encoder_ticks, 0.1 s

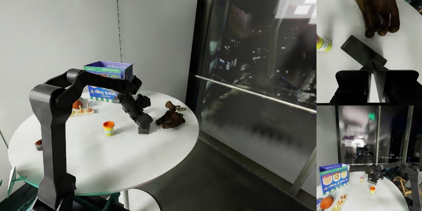R joints 0 103 79 -39 14 29, 430 -44 43, 43 -25 -87, -53 -84 -2, 0. Camera -128 -343 452, 83 34 -44, 39 -92 4
2045,3215,2941,1599,2208,2379,0

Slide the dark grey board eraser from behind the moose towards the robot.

2041,3182,2893,1603,2203,2376,0
